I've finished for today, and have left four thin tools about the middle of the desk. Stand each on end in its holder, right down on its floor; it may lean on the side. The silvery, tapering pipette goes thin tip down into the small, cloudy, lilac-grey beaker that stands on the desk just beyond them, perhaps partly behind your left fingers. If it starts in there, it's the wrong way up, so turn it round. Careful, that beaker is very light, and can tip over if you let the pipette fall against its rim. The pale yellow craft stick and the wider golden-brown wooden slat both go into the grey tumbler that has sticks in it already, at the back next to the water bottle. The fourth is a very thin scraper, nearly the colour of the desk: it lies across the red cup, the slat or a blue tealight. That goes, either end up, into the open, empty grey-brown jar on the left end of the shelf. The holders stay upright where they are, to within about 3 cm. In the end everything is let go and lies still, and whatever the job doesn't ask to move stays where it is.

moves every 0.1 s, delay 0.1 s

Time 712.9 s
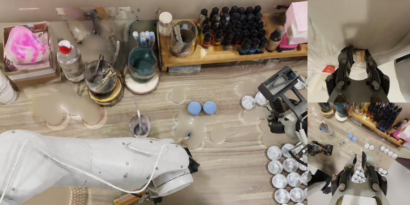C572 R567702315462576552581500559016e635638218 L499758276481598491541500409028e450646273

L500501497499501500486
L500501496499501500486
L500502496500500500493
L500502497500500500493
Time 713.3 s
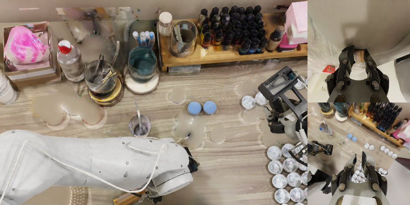C572 R567702315462576552581500559016e635638218 L499758276481598491541500409025e450646273

L500501497499501500493
L500501497
L500501497
L500502497
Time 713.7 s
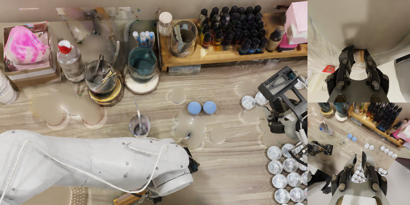C572 R567702315462576552581500559016e635638218 L499758276481598492541500409025e450646273

L500502497
L500501497
L500501497
L500501497
L500501497
L500502497
L500501497
L500501497
L500501497
L500496497
L500490497
L499474501
L500462503
L501475504
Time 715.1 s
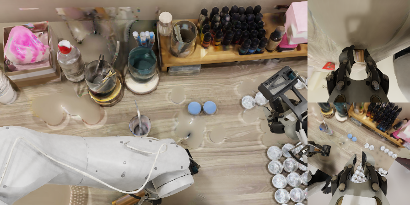C572 R567702315462576552581500559016e635638218 L498751274480598490540499408025e449643274

L501491503
hold
hold
L500499502
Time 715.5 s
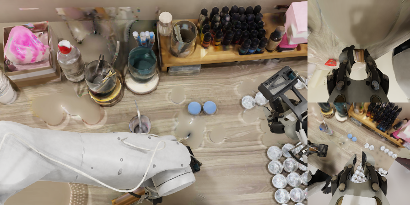C572 R567702315462576552581500559016e635638218 L499747274480598491540499408025e446638275

L500499502
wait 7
L496485512505497493490
L492469524510495487490
L489462530513495486490
L491462528513495486490
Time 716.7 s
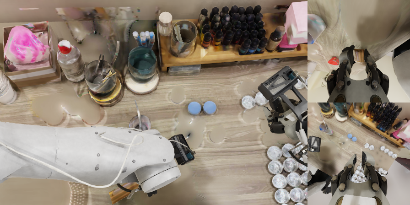C572 R567702315462576552581500559016e635638218 L497739281492600500545503411025e436633275

L491463528512495486490
L490463529512494486490e450490486
L488467532512494486490e451496482
L489472534512494485490
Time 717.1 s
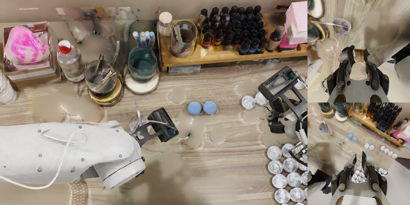C572 R567702315462576552581500559016e635638218 L492724294512598519554510416025e417626270

L488479533511495487490
L488483531510496489490
L490488525508496491490
L490489525507496491490
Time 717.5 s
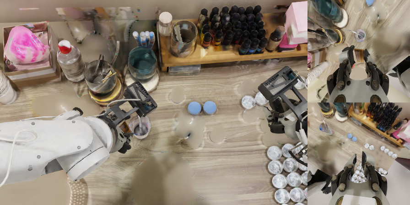C572 R567702315462576552581500559016e635638218 L488716308527590535562512422025e403625263

L490489528508496490490
L489491527508496491490e482512486
L489491526508496491490e483514486
L489490529508496489490
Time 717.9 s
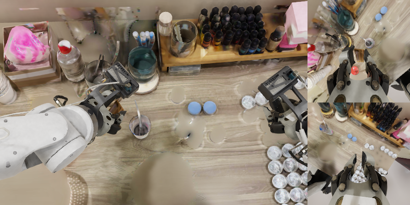C572 R567702315462576552581500559016e635638218 L484711319536580547567513427025e396628258

L489491526507496491490
L488494527507495492490
L489494530509496490490
L488496527508496491490
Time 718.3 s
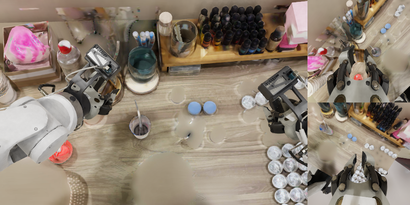C572 R567702315462576552581500559016e635638218 L480706331544568559573511432025e392631254

L487501527507496491490
L488502531508496490490
L487505528507496492490
L490506526507496492490e503522498
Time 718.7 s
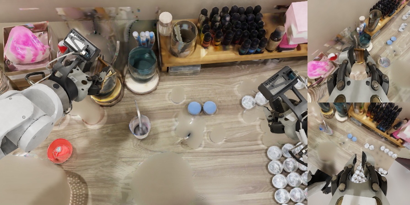C572 R567702315462576552581500559016e635638218 L475705344549553569578508438025e391637252

L490506529508496490490e506526500
L490508526507496491490
L494522509503498496490
L501531496
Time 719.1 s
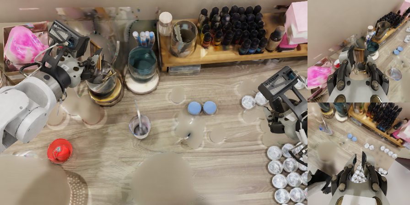C572 R567702315462576552581500559016e635638218 L470707355551539577582505443025e393644252

L502533491
L502520493
L502516494
L502516495
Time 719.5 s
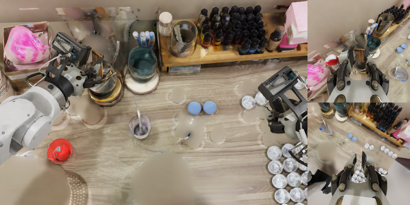C572 R567702315462576552581500559016e635638218 L470716353551539577582505443025e395649252

L502518494
L502515495
L502512495e502510497
L501511496e501509497
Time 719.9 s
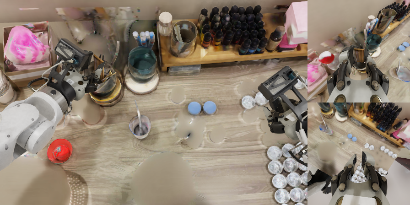C572 R567702315462576552581500559016e635638218 L470721352551539577582505443025e397651253

L501509497
L502508497
L503508496
L503507497
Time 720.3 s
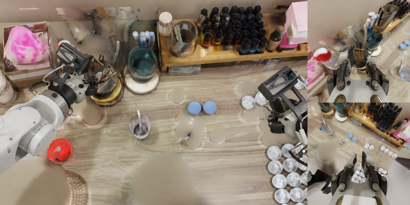C572 R567702315462576552581500559016e635638218 L470724351551539577582505443025e397654252

L502505497
L502503497
L502502498
L502502498
L502502498
L502502498
L502502498
L501502498
